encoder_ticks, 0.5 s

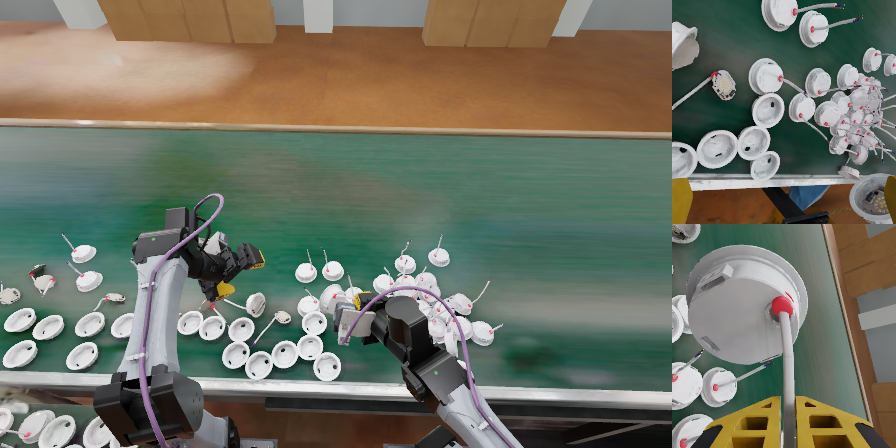R joints 31 51 43 -15 -2 -63, 274 -56 271, 77 50 -39, 54 -19 82, 3. L joints 13 89 97 -81 33 -20, 324 214 282, 35 -47 -81, 36 -73 58, 92. Camera -72 -12 902, 68 2 -74, 3 -100 1
2406,2631,2540,1875,2030,1328,3,2196,3066,3148,1125,2419,1825,92

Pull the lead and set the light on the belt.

2387,2716,2647,1667,2017,1192,0,2306,3094,3084,1091,2325,2025,93
